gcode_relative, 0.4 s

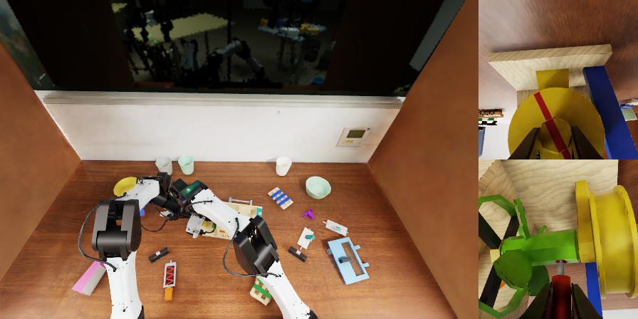R 385 62 109, 36 -19 -91, 37 93 -5, 11. L 391 125 76, -6 -73 -68, 99 -14 7, 19. Camera -57 -32 886, 69 -3 -73, -1 -100 3

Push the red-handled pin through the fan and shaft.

T1 G91 G1 X-0.1 Y0.6 Z-0.4 A0.1 B-0.1 C0.0 S0.0
T2 G91 G1 X1.9 Y-1.5 Z-3.5 A-0.8 B-8.4 C0.0 S12.6
